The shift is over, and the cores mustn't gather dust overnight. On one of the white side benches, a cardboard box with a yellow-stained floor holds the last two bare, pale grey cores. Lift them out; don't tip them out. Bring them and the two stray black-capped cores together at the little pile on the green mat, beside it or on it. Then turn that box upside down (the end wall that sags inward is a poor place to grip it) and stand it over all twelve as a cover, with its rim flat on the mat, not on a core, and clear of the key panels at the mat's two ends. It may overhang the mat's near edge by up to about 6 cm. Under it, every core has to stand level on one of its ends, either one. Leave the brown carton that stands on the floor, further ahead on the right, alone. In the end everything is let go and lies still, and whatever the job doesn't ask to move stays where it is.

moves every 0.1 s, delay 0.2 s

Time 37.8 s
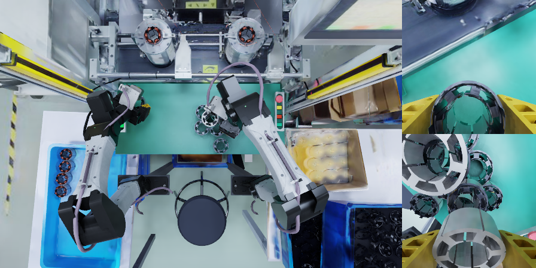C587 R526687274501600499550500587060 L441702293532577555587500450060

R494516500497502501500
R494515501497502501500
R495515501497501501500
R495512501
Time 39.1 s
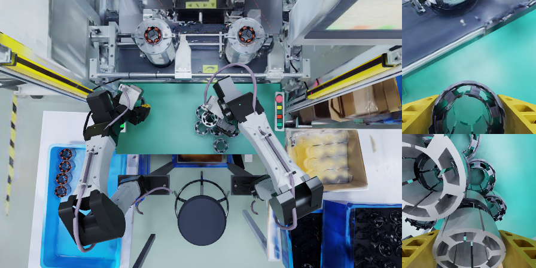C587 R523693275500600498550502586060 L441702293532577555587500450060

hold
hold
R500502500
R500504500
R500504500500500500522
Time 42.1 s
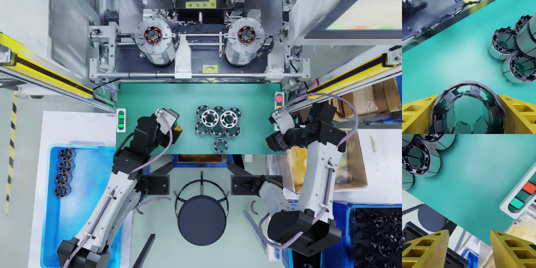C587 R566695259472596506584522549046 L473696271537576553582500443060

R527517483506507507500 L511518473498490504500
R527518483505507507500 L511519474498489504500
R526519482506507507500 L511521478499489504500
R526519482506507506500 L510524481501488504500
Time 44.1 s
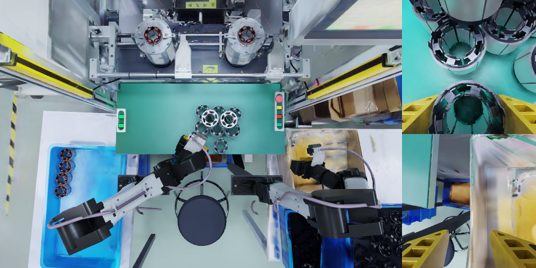C587 R597722236463586537593535512046 L494713254532577555586501449060

R497507498
R497504499
R497502499
R498501499
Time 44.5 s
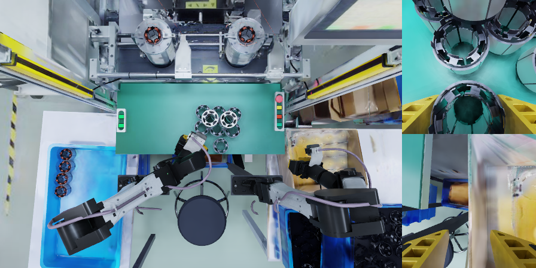C587 R596725236464586537593535512046 L494713255532577555586501449060

hold
hold
hold
hold
hold
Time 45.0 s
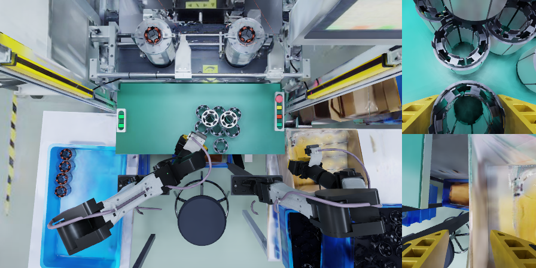C587 R596725236463585537593535511046 L494714255532577555586501449060

hold
hold
hold
R496512502 L501501500500500500490
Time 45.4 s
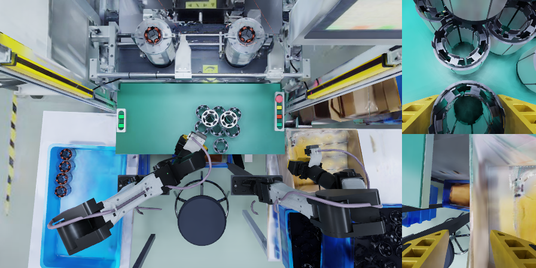C587 R596725236463585538593535512046 L494714255532577555586501449060

R492524504 L501503500
R486531505 L501504499500500500522
R484531506500501503500 L499505499500500501522
R488522506 L498504498499500502514
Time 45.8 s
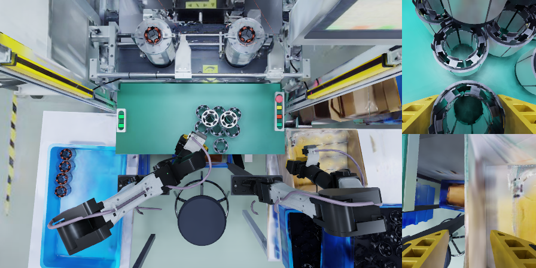C587 R595732236465585539594533512046 L495713255533576556586500449067

R491514505499501503500 L496505497499500503500
R496506504499501502460 L502494496500501500500
R498503503499501501460 L508483495501503498500
R497501502499501501478 L506470493501502498500
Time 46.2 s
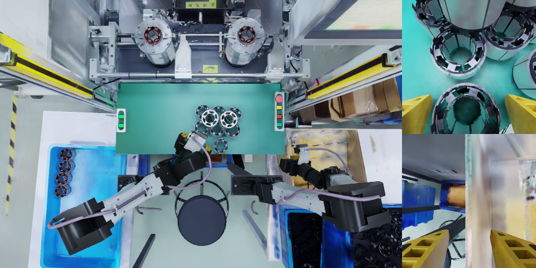C587 R592739237464585539593534512022 L495713255534575556586499449081

R495500502498503504486 L506459492501502497500
R501488503498504504486 L501450493501501497500
R508476503498504504486 L495446494501499498500
R514464505498504503490 L488457498501498499512
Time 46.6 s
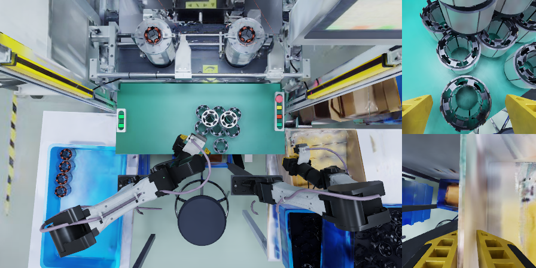C587 R592739237465585539594532515014 L494704252535576555585500447081

R518460505498504502490 L485468502500498500512
R519460504498504501488 L481479503499499502506
R520460504497504501489 L479484504498499503500
R521459503497504501490 L481486503498501503500
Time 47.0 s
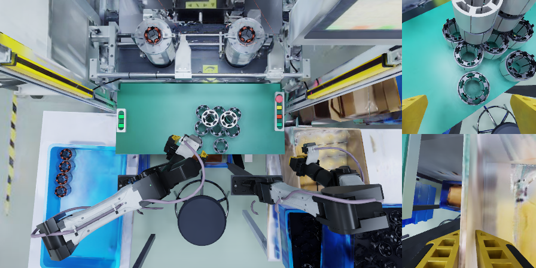C587 R597728238463584540593534516011 L488694252532577555586500449093

R522458503497504500491 L481488502497502503500
R516469502497503500492 L488490500498503503500
R513467502498503500493 L488490499498503503500
R512462503498502499494 L484490500497503503500
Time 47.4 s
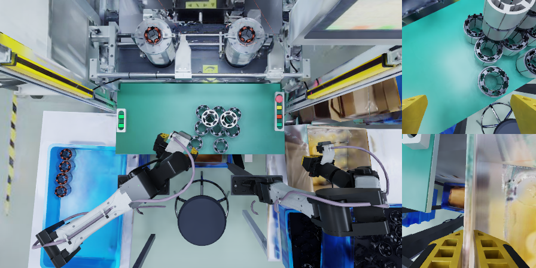C587 R604715240463584540593534514007 L479691254527579555588503453093

R514455504498502498494 L479490501497501503500
R512463504499502497495 L488490500498503502500
R507462506501502492496 L488491499498504503500
R504455510502502486496 L484492499497503503500
